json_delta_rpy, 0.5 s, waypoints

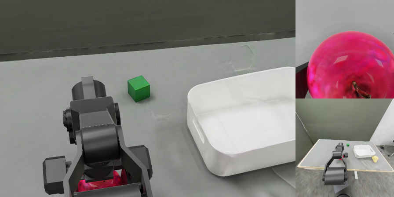R 91 246 39, 7 22 -97, 93 -36 -1, 75. Camera -113 -260 752, 39 63 -67, 85 -52 0

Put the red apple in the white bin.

{"arm": {"position": {"x": 37.4, "y": -1.2, "z": 83.5}, "rotation": {"roll": -0.2, "pitch": 0.0, "yaw": -7.2}, "grip": 0.41}}
